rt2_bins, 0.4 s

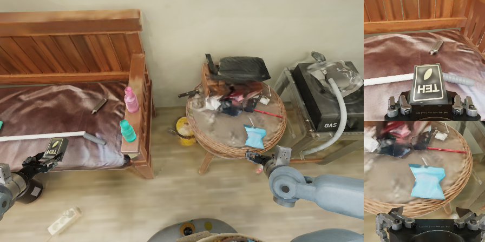R 346 -364 115, 57 -24 -79, -38 -92 0, 101. L 536 482 125, 73 -25 -63, -32 -95 0, 66. Camera 120 27 939, 48 -11 -87, -23 -97 0

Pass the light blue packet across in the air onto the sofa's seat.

0 128 128 128 128 128 128 6 156 154 92 128 128 133 194
